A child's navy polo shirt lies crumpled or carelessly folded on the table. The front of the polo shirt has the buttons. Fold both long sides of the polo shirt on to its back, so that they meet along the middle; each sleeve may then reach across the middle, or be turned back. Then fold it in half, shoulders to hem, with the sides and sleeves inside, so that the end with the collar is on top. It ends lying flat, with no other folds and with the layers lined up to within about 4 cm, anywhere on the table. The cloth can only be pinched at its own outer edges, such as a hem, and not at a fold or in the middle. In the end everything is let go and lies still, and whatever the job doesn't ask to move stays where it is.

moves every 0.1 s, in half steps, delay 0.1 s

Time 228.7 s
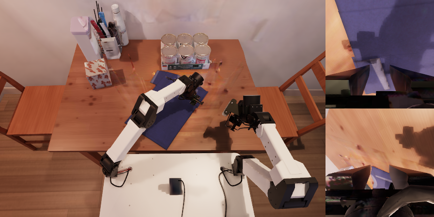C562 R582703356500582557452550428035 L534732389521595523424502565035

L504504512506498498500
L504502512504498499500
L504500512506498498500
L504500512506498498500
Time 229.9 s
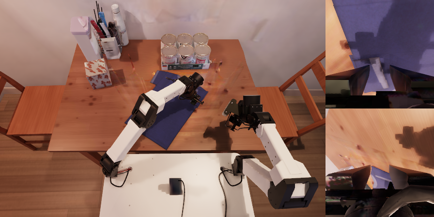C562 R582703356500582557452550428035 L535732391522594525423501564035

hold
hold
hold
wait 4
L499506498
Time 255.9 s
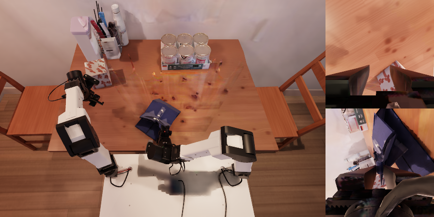C562 R491713340484535592481591462012 L401705377486592538412471539036

R450540487509504506490
R464522492508504507490
R485500496504502509520
R497488502503502510520
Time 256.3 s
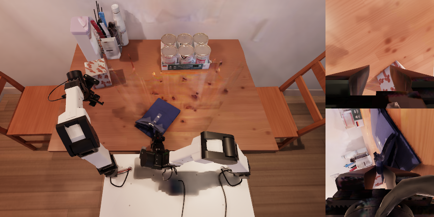C562 R485720338485532594482592466014 L401705377486592538412471539036

R497488502502502509516
R497488502502502506500
R497488502502502506500
R498490501502502506500
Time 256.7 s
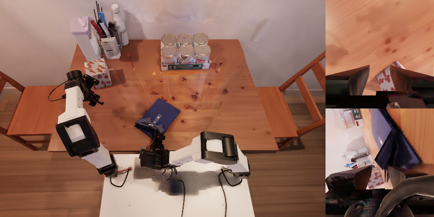C562 R485720338485531594481592466031 L401705377486592538412471539036

R498492501
R488502487491502502500
R477508470482500499500
R480480463474498495505
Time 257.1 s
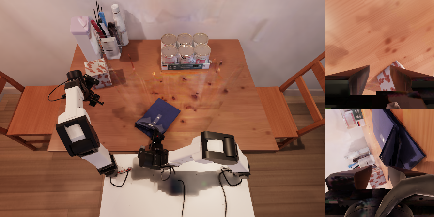C562 R483717337485532594477591465031 L401705377486592538412471539036

R488448467468498491505
R494412479471500492500
R500404483473500490500
R516414488471500494500
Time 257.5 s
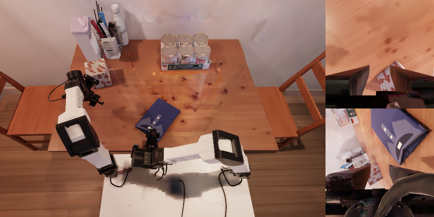C562 R478704332485547587478584451035 L401705377486592538412471539036

R527420492469502498500
R550454503469506508500
R570488510470510517500
R553506508478508514500
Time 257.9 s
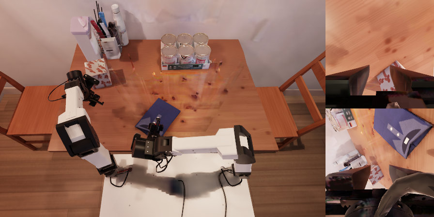C562 R485690332484560578473574438035 L401705377486592538412471539036

R547506510480508517500
R556508511476508521500
R547504510480508517500
R547504510480508520500
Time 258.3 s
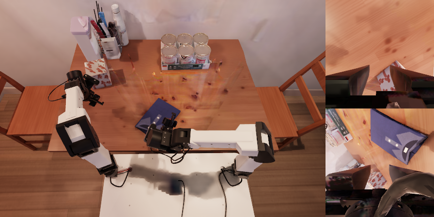C562 R496690335482567572461562432035 L401705377486592538412471539036

R557510510476510521500
R547502510479510518500
R544502509479510518500
R556508511476510521500
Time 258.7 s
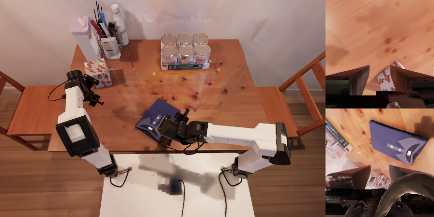C562 R507690338478574564448547428035 L401705377486592538412471539036

R547504510480508517500
R545502506479508518500
R554506509474510519500
R546502508479508516500
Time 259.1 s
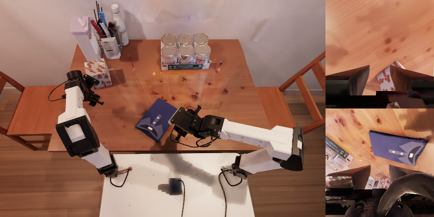C562 R517690341475578558439533428035 L401705377486592538412471539036

R542506503480508513500
R544506502478506514500
R546504505480508513500
R527504500486502508500
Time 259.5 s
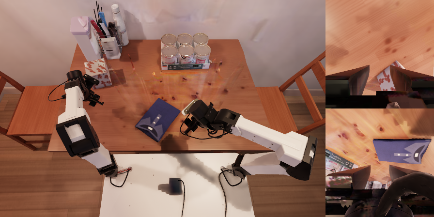C562 R528690344471581550429517432035 L401705377486592538412471539036

R520506497486500505505
R522504499488500507505
R520504500488502507500
R515502496489500506500
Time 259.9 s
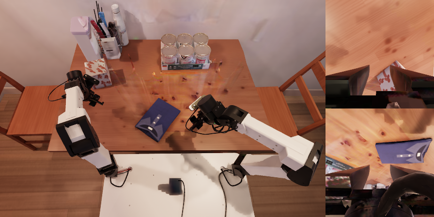C562 R532690345470583547426510433039 L401705377486592538412471539036

R512502496491498504500
R512502496492498503500
R510502497494498505500
R512502499492500506500
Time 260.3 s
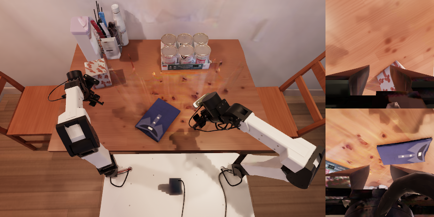C562 R535691346469584544424505435040 L401705377486592538412471539036

R508502497492498503500
R501502494496496501500
R497500492
R495498494
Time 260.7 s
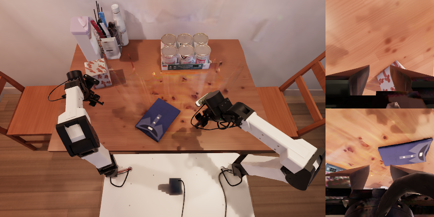C562 R537691346468585542423503436040 L401705377486592538412471539036

R495500494
R496500495
R496500495
hold
hold
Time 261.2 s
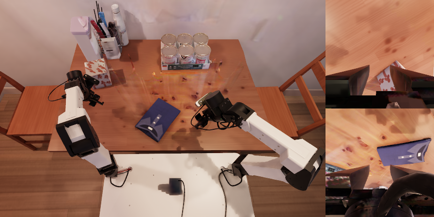C562 R536691346467585542424502435040 L401705377486592538412471539036

hold
hold
hold
hold
